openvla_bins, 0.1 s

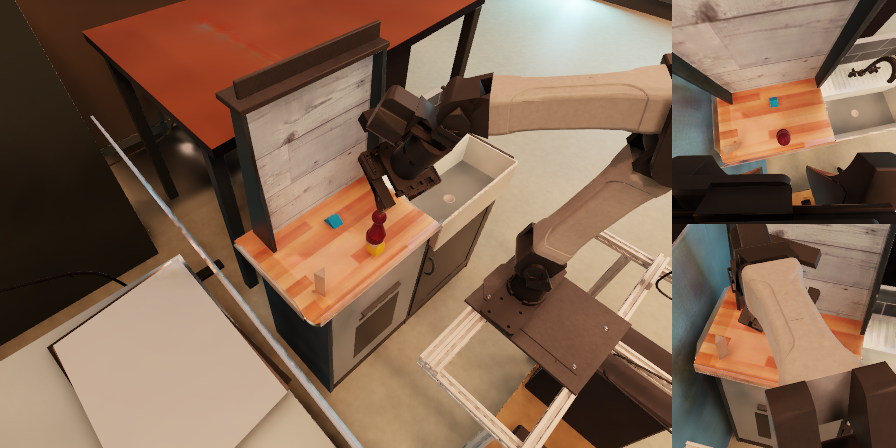R 111 -38 741, -27 24 93, 85 -40 35, 67. Camera 735, 0 -65 -76

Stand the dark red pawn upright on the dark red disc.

128 128 128 128 128 128 229
